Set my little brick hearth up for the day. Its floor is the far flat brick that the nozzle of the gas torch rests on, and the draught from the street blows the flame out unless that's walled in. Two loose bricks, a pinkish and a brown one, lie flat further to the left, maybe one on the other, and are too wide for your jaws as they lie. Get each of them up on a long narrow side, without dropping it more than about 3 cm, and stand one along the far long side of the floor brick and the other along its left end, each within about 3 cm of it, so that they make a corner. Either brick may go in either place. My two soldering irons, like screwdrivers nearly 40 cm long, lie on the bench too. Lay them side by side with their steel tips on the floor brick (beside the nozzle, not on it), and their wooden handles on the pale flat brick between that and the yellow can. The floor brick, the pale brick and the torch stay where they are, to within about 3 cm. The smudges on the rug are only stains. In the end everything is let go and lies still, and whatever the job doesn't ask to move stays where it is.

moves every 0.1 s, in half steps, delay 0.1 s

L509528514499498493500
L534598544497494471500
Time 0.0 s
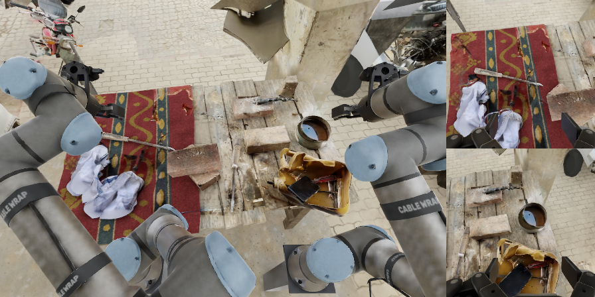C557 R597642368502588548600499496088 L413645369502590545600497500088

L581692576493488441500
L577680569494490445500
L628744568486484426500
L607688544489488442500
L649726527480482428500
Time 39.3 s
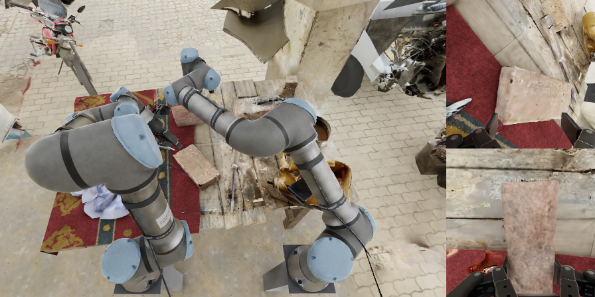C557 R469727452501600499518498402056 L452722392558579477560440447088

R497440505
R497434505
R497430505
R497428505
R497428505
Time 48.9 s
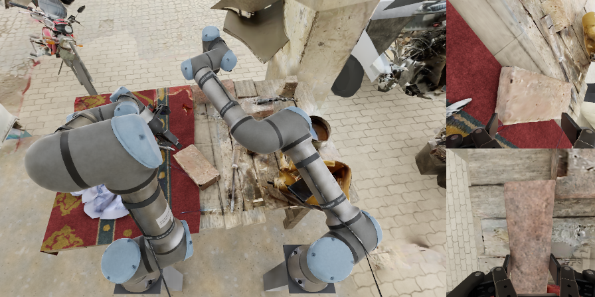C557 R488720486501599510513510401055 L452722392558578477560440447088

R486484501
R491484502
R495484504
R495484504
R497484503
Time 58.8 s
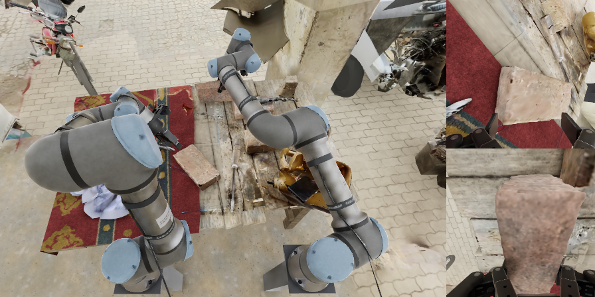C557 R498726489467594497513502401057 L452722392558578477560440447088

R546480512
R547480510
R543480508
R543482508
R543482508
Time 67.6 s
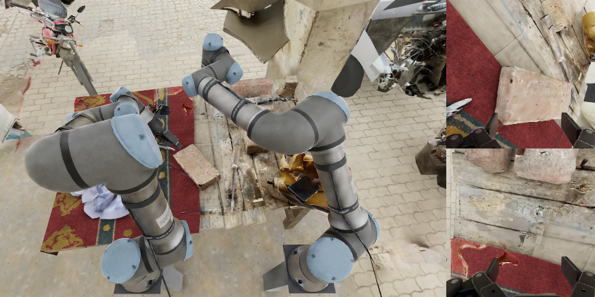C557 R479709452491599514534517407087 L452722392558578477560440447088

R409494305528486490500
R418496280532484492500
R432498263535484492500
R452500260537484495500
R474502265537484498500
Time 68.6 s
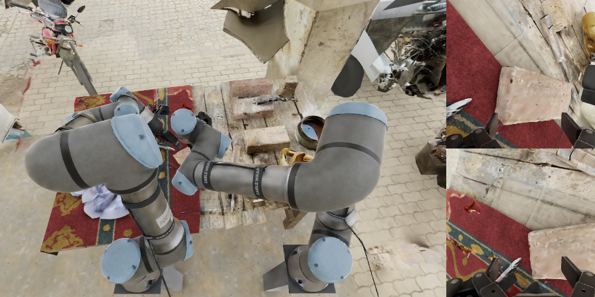C557 R466710389491589544549543424087 L452722392558578477560440447088

R538506389521490506500
R535504414516492507500
R527502439512494505500
R518500462508496504500
R511500478
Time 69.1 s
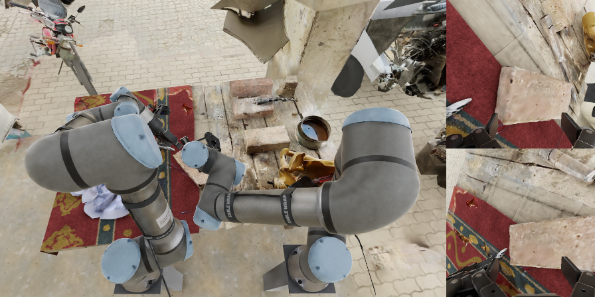C557 R471711375486585552550551430087 L452722392558578477560440447088

R505500488
R503500495
hold
hold
R509512485503500500500
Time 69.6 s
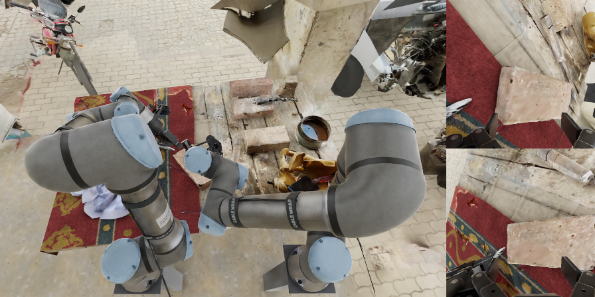C557 R472711374486584553551552431087 L452722392558578477560440447088

R529544453509496505500
R553570426515494509500
R563576419516492510500
R553560436514494507500
R538538458509496505500
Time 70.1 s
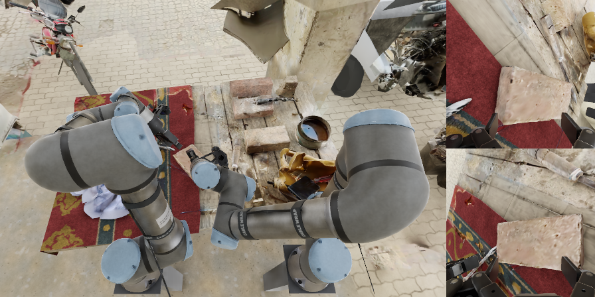C557 R477719365482580557551557435087 L452722392558578477560440447088

R521520478505498503500
R510508490
R505504496
hold
hold
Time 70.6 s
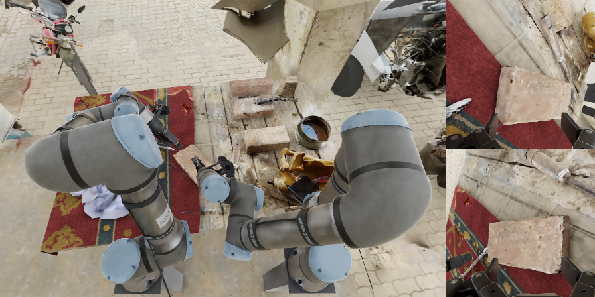C557 R480721362480579559550560437087 L452722392558578477560440447088

hold
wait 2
R505500493499504498500 L513498497500506500500
R511502485499510498500 L523498494500510500500
R515502480499512498500 L529498494500514500500
R510512484500512500500 L525510495500512500500
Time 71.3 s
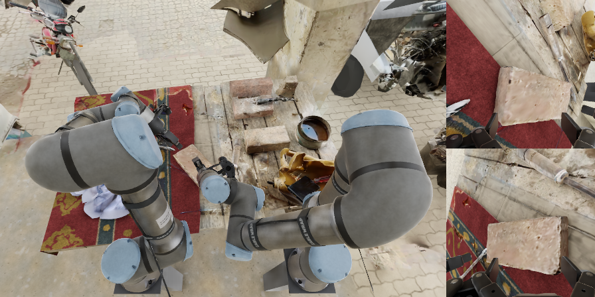C557 R481721362482579559549559436087 L454722391557578476559440445088

R508526491500508500500 L517522496500508500500
R505536496 L512534495
R502540499 L507538496
R500544500 L506544495
R498544501 L505544496
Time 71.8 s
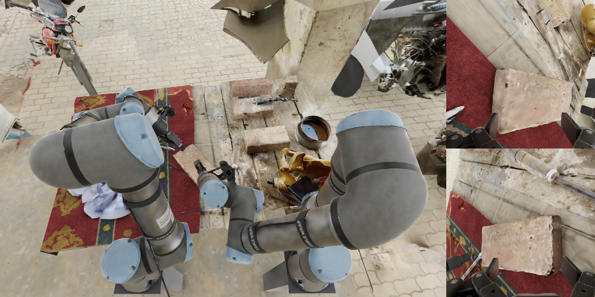C557 R482725360484579559547559434087 L456725391556579474557441443088

R498542501 L503542497
R498540501 L503540497
R500536503 L503538497
R500534503 L503534497
R500530503 L503532497
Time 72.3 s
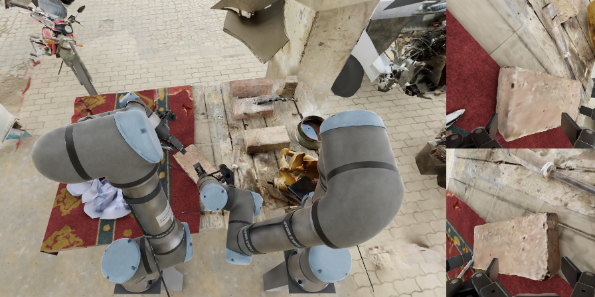C557 R481731361484579559547559434087 L456731390556579474557441443088

R500528503 L503528497
R500524503 L503524497
R500522503 L503522495
R498520504 L503518495
R498518504 L505518493
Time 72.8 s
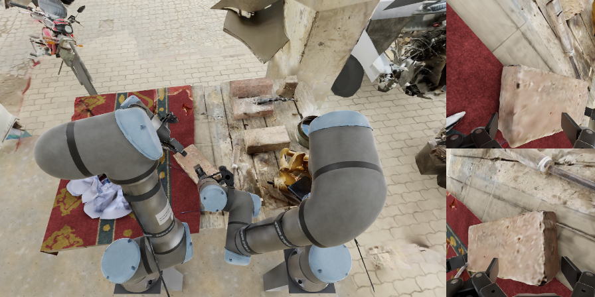C557 R481735361484579559547559434087 L457735390556579474557441443088

R497516505 L505516493
R495512504 L505512496
R494508505 L506508495
R494504505 L506504495
R494502508 L506502492
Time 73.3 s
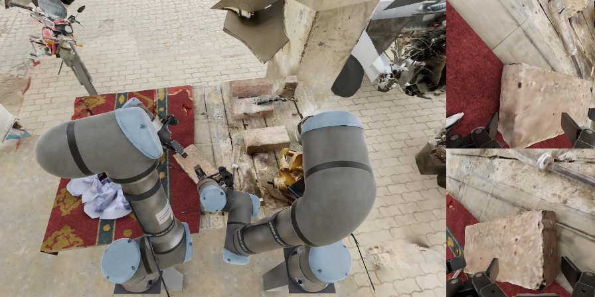C557 R481737362484579559547559434087 L457737389556579474557441443088

R494500508 L506500492
R495500507 L505500493
R494498505 L506498495
R494498505 L506498495
R494498505 L506496495
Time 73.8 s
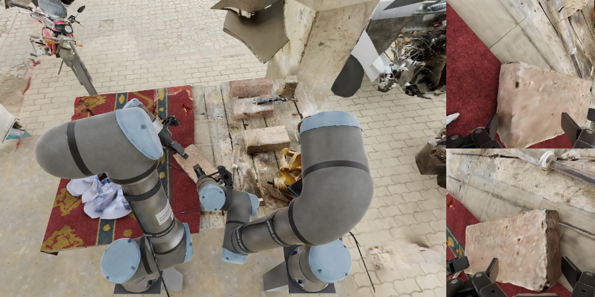C557 R480737363484579559547559434087 L458737388556578474557440443088

R495498504 L505496496
R495498504 L505496496
R495498504 L505498496
R495496504 L506498495
R497498503 L506498495
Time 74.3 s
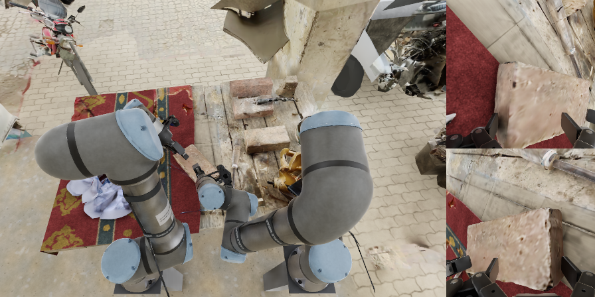C557 R479736363484579559547559434087 L458737388556579474557441443088

R497496503 L505498493
R497496503 L506496492
R497494503 L506496492
R497496503 L508498494
R497496503 L506498495
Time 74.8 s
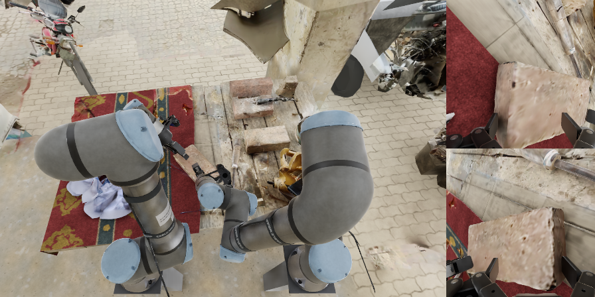C557 R479736364484579559547559434088 L459736387556579474557441443088

R497496503 L506498495
R497496503 L505498496
R497496503 L505498496
R497496503 L505498496
R497496503 L505498496
R497496503 L505498496
R497496503 L505498496
R497496503 L505498496
R497496503 L505498496
R497496503 L505498496
R497496503 L505498496
R497494503 L505498496498500501500
R495494504500500503500 L505496496
R497490505495500507500 L507494496492500506500
R498486507492500512500 L509490498490500510500
R500480510485500520500 L514484501483500517500
R505474512482500525500 L515480503478500523500
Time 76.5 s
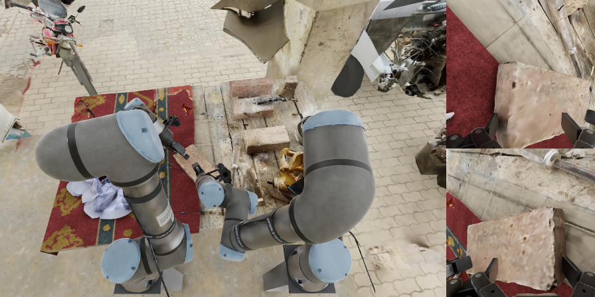C557 R479736364482580557546558433088 L459736388553580473559442444088

R507470515475500533500 L518476506473500530500
R511466517472500539500 L521472506468500534500
R514464520467500542500 L523472509465500539500
R517462520466502544500 L525470511463500541500
R519462523466502544500 L529470513462500542500
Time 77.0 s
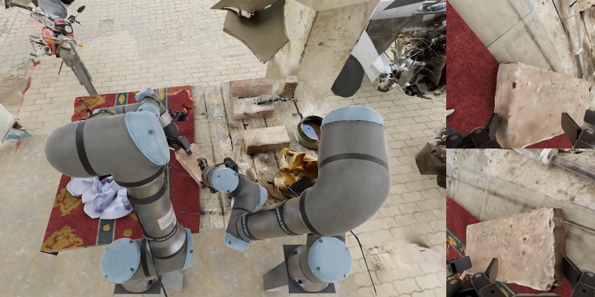C557 R481732366468584545536554424088 L461732389539583461569445453088

R520464525466502546500 L530472514462500542500
R523466525466500546500 L531474516462500542500
R523468525466500546500 L532476517462500542500
R524472527466500546500 L534478519460500543500
R527474527466500546500 L534480519462500545500
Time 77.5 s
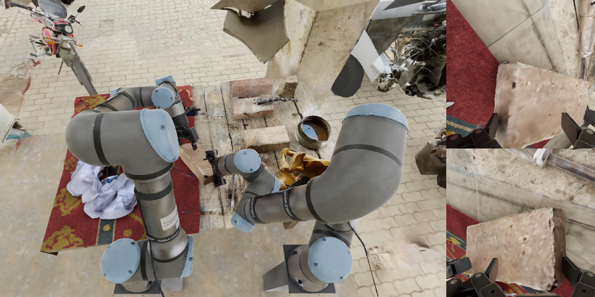C557 R485728369449581529524545414088 L465728393521581445580454463088

R529478528466500544500 L533484522463500543500
R529480528466500544500 L535486523463500543500
R530482530472500539500 L535486523470500535500
R533482530477500532500 L536488525474500529500
R533482530485500523500 L537488526482500520500
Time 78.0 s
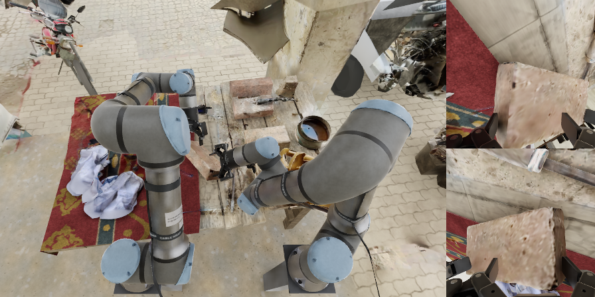C557 R490726372433573515515534407088 L469726396505572431589466470088

R534482532491500515500 L537488526489500512500
R534484532496500508500 L539490528492500506500
R534488532 L537490529
R534492532 L537492529
R535494533 L537494529
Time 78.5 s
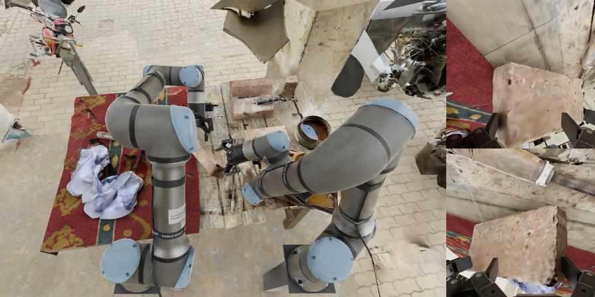C557 R495724377429569513513531406088 L475724401501569427591469472088

R535496533 L538498531
R535496533 L538500531
R530498527 L532502526
R523498522 L525502521
R519500510 L515502519
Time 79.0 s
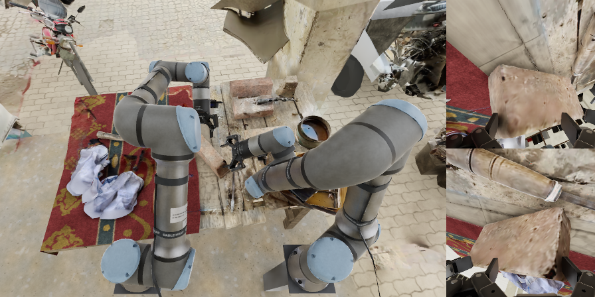C557 R500724381429569513513531406088 L480724405501569427591469472088

R517502502 L505502519
R518492493 L497490518
R517482486 L492480519
R516474484 L488474517
R513466487503500495500 L487466516506500495500
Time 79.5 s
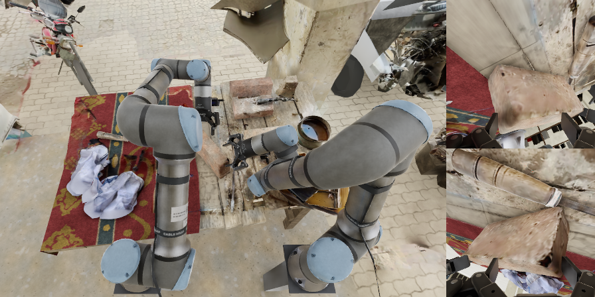C557 R503723381428569513513531406087 L480722408501569427591469472088

R511460488508500488500 L489462512510500490500
R508456491513500484500 L490456510514500486500
R508454491515500480500 L492452509516500482500
R506456492516500482500 L494454508516500482500
R503456495518500478500 L497452505519500479500
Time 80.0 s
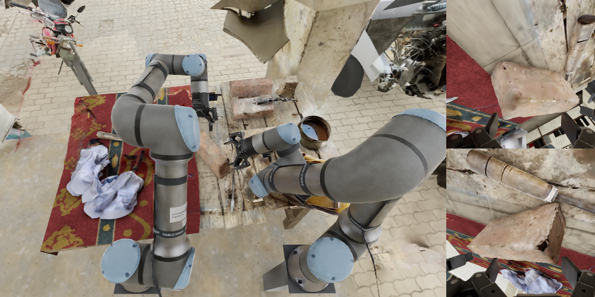C557 R504716380433573517515535408087 L479717409505572431589465470088

R500456497519500476500 L500452500519500476500
R499454498521500475500 L502452499521500475500
R498456501521500475500 L502454496521500475500
R497466503516500482500 L502466496516500482500
R497476503511500488500 L500476497511500488500
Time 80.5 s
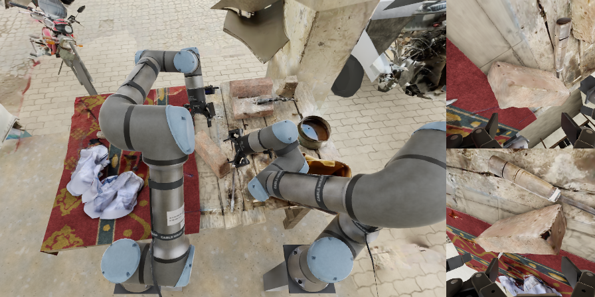C557 R504710379442578524520542411087 L479710409515577438584458466088

R498486501505500493500 L502486499508500494500
R498492501 L500492500
R500496500 L500496500
hold
hold
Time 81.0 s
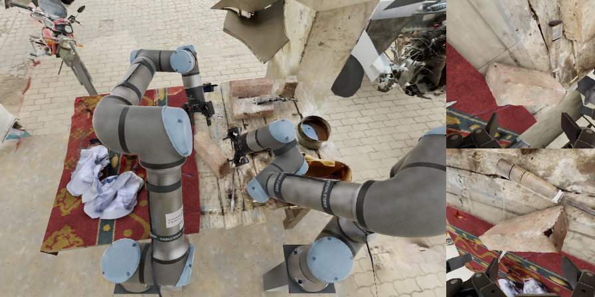C557 R504708380445579526521543412087 L479708409517579441583456465088

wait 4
L497502503
L488504505502504496500
L475510510506508492500
L457516517513516487500
L439522524520522483500
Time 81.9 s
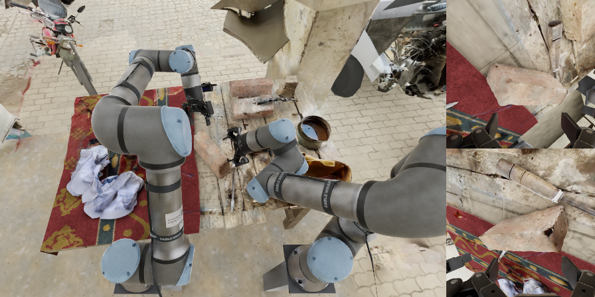C557 R504708379445579526521544412087 L477709410517580442581455463088

L422526528526528478500
L406532534532534476500
L389536535537540475500
L376538535541546474500
L365538534545552476500
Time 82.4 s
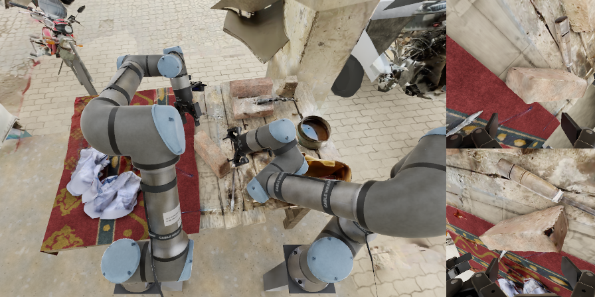C557 R504708380445579526521544412087 L464713415518586452568454443088

L355538531546556477500
L345538526549560481500
L339536521548562483500
L337534515548564489500
L336532508546566493500
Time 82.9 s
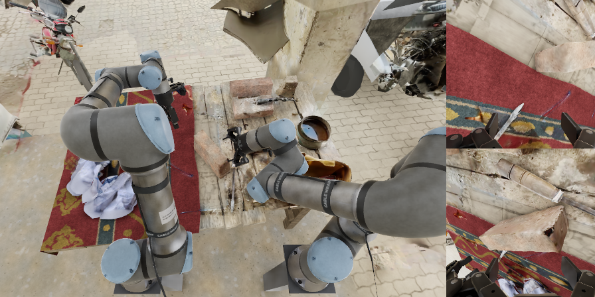C557 R504708380445579526521544412087 L441719419517594469542465416088

L338528501544566497500
L340524494543566501500
L348522488538562505500
L357518483535560508500
L367514480530556509500
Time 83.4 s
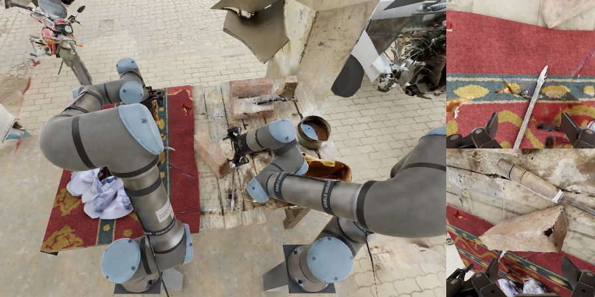C557 R504708380445579526521544412087 L417723419510599487510486402088

L380510477527550511500
L394508476523544512500
L411506477517538512500
L429504480513530510500
L449502485509522508500
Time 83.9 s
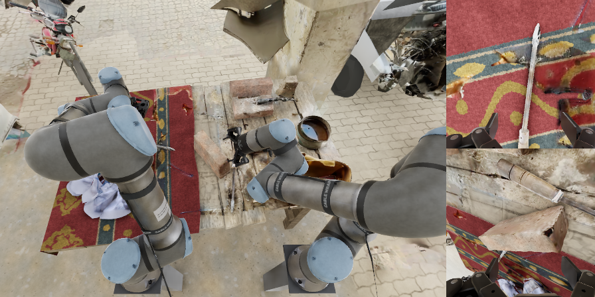C557 R504708380445579526521543412087 L401724415502600498487498401088

L468502490505514506500
L482502494503508503500
L492502496
L496500498
hold
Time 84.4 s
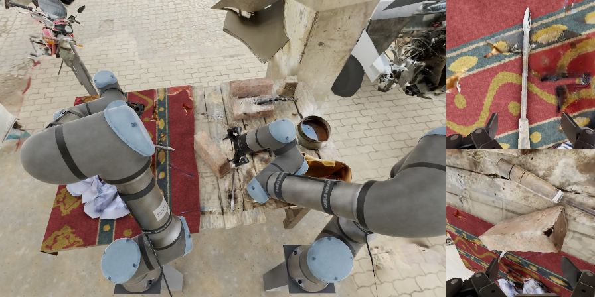C557 R504708380445579526521543412087 L397725414500600500481500402088

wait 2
R497500503
R492504506494506499500
R486508514485516497500
R477512522475526495500
R470518530465538490500
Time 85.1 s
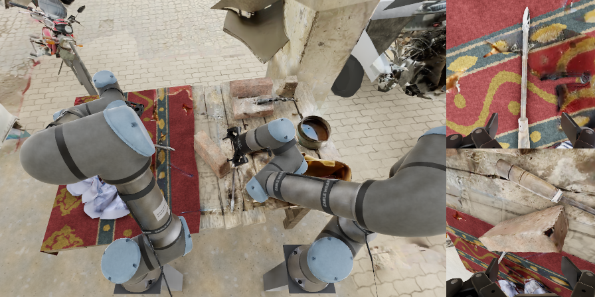C557 R503709380446580525518540410087 L397725414500600500480500402088

R464520535457548486500
R459522539452558483500
R458522540449566479500
R457522538447574476500
R458518537447580474500
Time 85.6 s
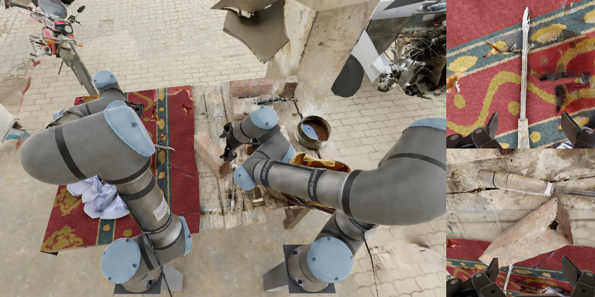C557 R497712386459590518493517402087 L397725414500600500481500402088

R460516533450582471500
R464510529455584467500
R468504524459584466500
R474500519466580465500
R479496515472576466500
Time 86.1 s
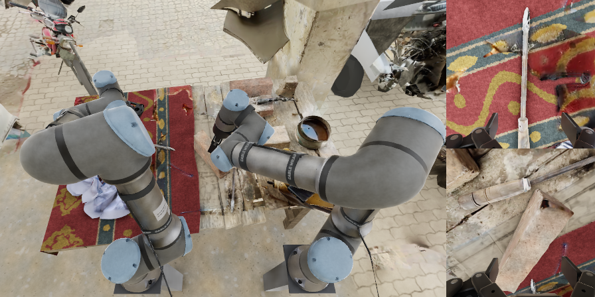C557 R492714390480598508453498412087 L397724414500600500481500402088

R482492510476568468500
R485492507481558471500
R489490506487548475500
R493492504490534482500
R494494502495522488500
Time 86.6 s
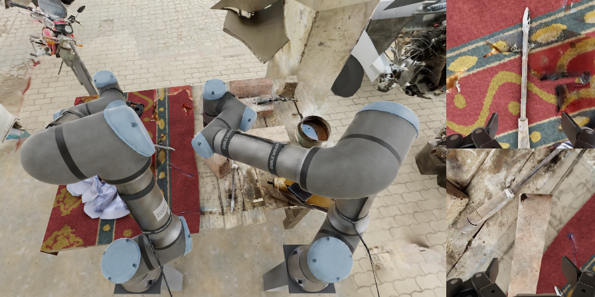C557 R490713392497600501427498431087 L397724414500600500481500402088

R496498501498512494500
R498500501499506496500
hold
hold
hold
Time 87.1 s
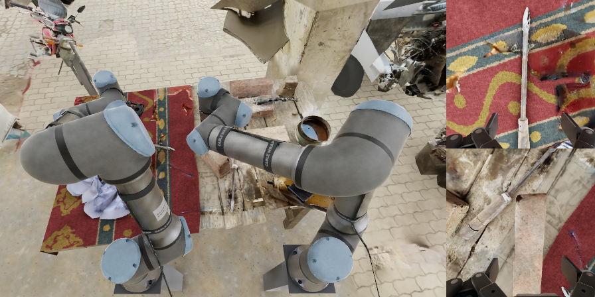C557 R490713392500600500424500435087 L397724414500600500481500402088

hold
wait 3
R499510498500502500500
R499522498500504500500
R499534498500508500500
R500544497500508500500
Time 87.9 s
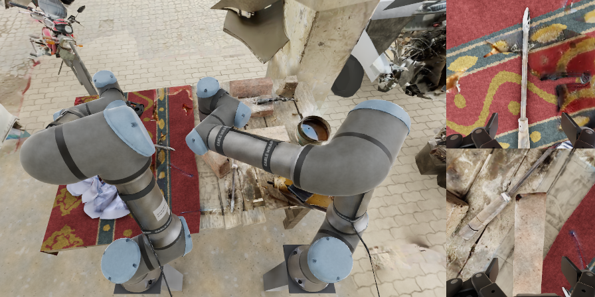C557 R489714392500600500423500436087 L397724414500600500481500402088

R502548499500510500500
R502550499500510500500
R502550499500510500500
R502550499500508500500
R502550499
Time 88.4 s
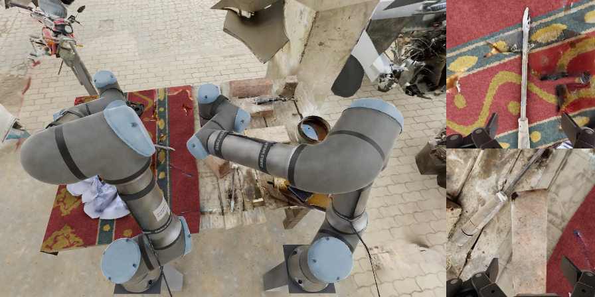C557 R489721392500600500420500440087 L397724414500600500481500402088

R502550499
R502552499
R502544499
R502536499
R502524499500500500460
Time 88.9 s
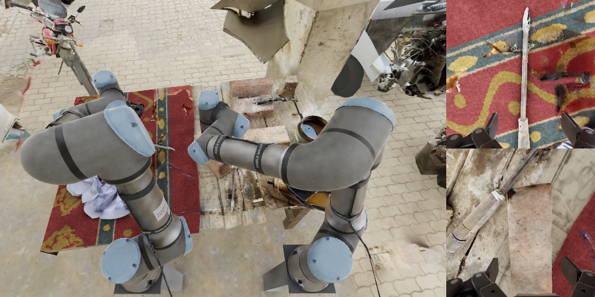C557 R489728392500600500419500441087 L397724414500600500481500402088

R502514499500500500460
R502508499500500500460
R502504499
R502502499500500500460
R503502500500500500460
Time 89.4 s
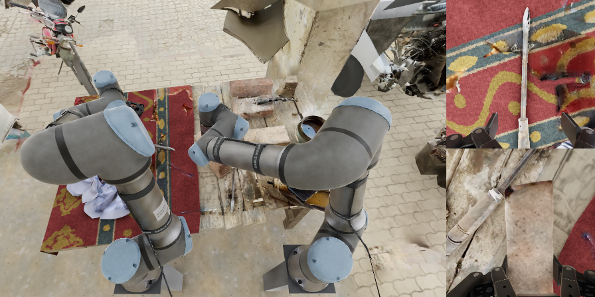C557 R489729392500600500419500441057 L397724414500600500481500402088

R504500502500500500460
R503498500500500500460
R503494500
R504490499
R504482499
R504476499
R501466502
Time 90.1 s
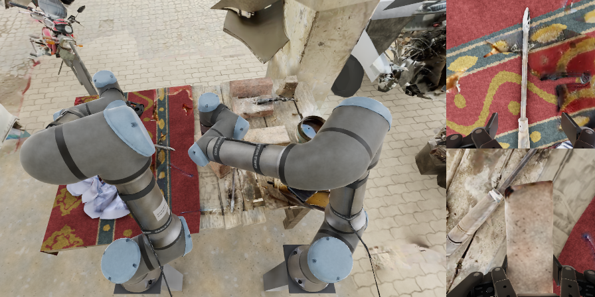C557 R490729391501600499420500441057 L397724414500600500481500402088

R498458504
R497448505
R497444505
R497440505
R497438505
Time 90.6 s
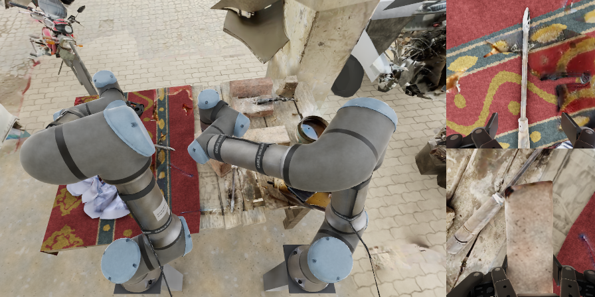C557 R490724391501600499420500441057 L397724414500600500481500402088

R497446505
R497446505
R497446505
R497444505
R497440505
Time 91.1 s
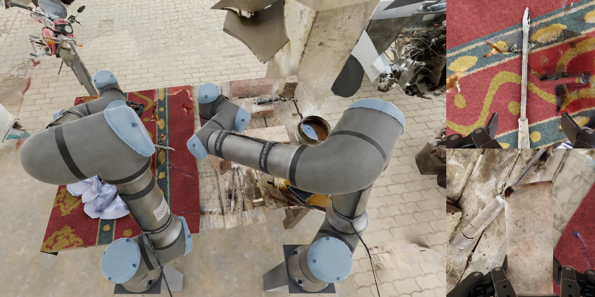C557 R490718391501600499420500441057 L397724414500600500481500402088

R498448504
R498458504
R497470503
R497478503
R495484504
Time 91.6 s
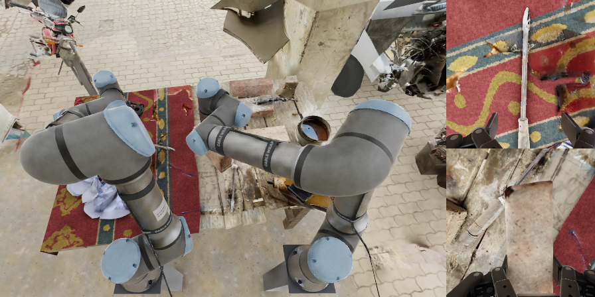C557 R490713391501600499420500441057 L397724414500600500481500402088

R495486504
R495486504
R497488505
R497488505
R498488504
R497488503
R497488503
R497488503
R497488503
R498488504
R497488503
R497488503
R500490516501504502490
R502492527501506502490
R503496539501510502490
R504498546501512502490
R505500550501514502490
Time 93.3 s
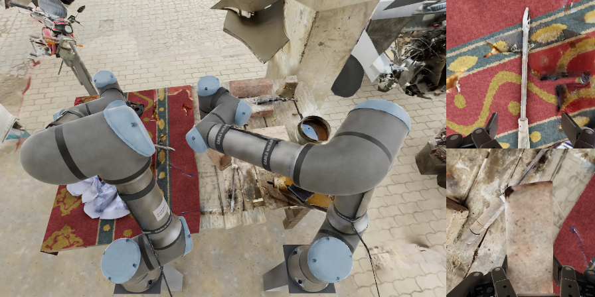C557 R490713394501600499418500443057 L397724414500600500481500402088

R505500550501514502490
R506500552501514502490
R504498543501512502490
R504500543501512502490
R506500545501512502490
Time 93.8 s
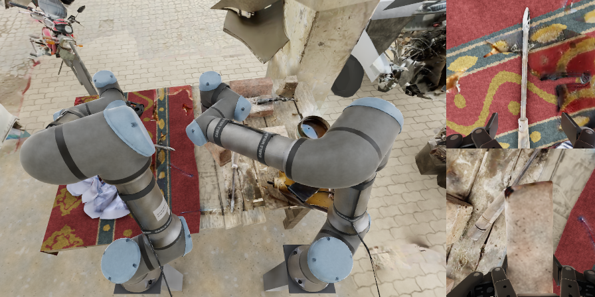C557 R492714401501600499414500448057 L397724414500600500481500402088

R505502547501512502490
R507502549501512502490
R505504550501512502490
R505504550501512502490
R506504552501514502490
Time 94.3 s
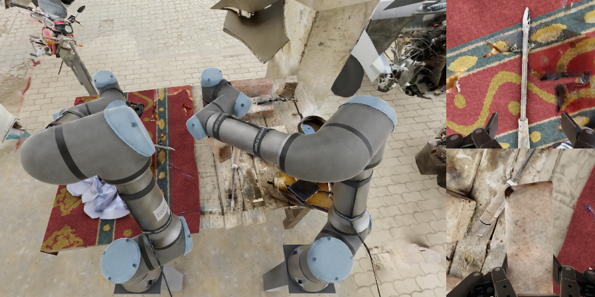C557 R493716407501600499411500453057 L397724414500600500481500402088

R506502545501512502490
R506502545501512502490
R504502546503512503490
R505502547503512503490
R505502550503514503490
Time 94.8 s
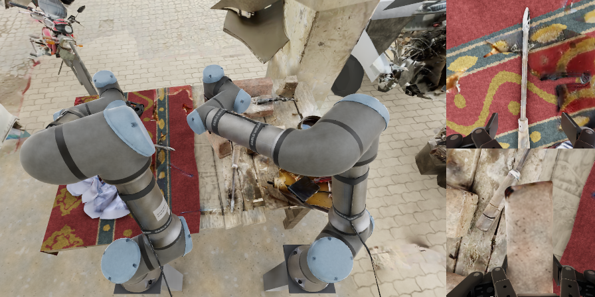C557 R494718413501600499409500459057 L397724414500600500481500402088

R505502553503514503490
R505502553501514502490
R505502553501514502490
R506500545501512502490
R506500545501512502490
